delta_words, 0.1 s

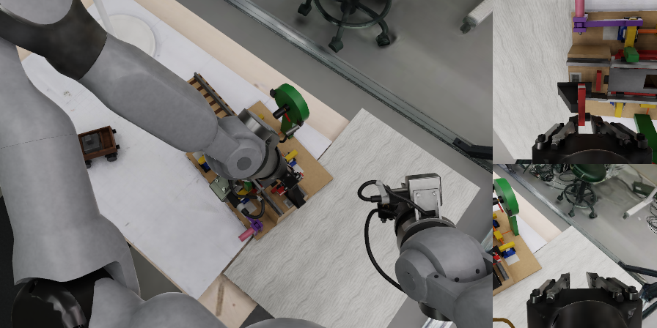R 272 770 265, 13 78 61, 98 -21 6, 24. L 106 884 328, 42 89 17, -62 14 77, 18. Camera 1016, 0 93 37, 100 0 0

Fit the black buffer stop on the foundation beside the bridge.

R tipaway 0 open 1 L left 4 down 5 near 2 tipaway 0 close 18
